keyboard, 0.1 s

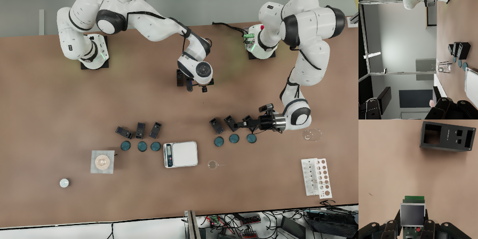R 145 1432 374, 10 99 9, -15 -8 98, 35. L 291 1237 106, -100 0 -9, 0 100 0, 68. Camera 1525, 0 99 11, 100 0 0

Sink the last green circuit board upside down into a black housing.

R> a2 r4 s12 i3 e2 l2 x35
